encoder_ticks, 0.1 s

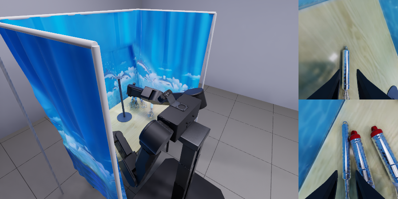R joints -65 5 33 -33 -43 -70 53, 782 -279 58, 34 -33 -88, -84 -54 -12, 30. L joints 14 -8 -3 115 3 68 -88, 531 283 57, 64 7 -76, 70 -47 54, 28. Torso joints 120. Base. Camera -150 565 871, 53 -63 -56, -77 -64 0
1307,2108,2425,1668,1562,1253,2654,30,2212,1956,2009,3359,2085,2827,1042,28,120,0,0,2048

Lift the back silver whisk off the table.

1307,2108,2425,1668,1562,1253,2654,31,2219,1954,2009,3362,2084,2828,1042,29,120,0,0,2048
